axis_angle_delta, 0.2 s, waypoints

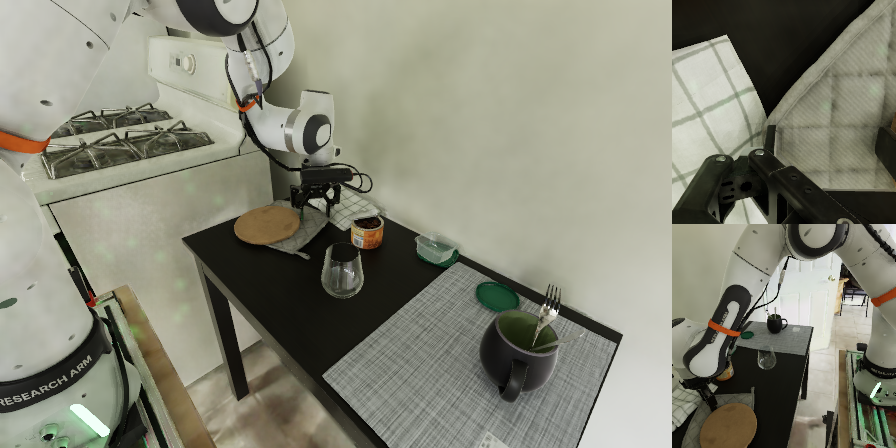R 597 233 20, -3 2 -100, -89 45 4, 74. Camera 94 -430 518, 56 63 -53, 75 -66 1

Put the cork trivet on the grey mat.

position: -0.7 -0.3 0.0; rotation: -0.43 -0.46 -0.78 1.3; gripper: 7.4
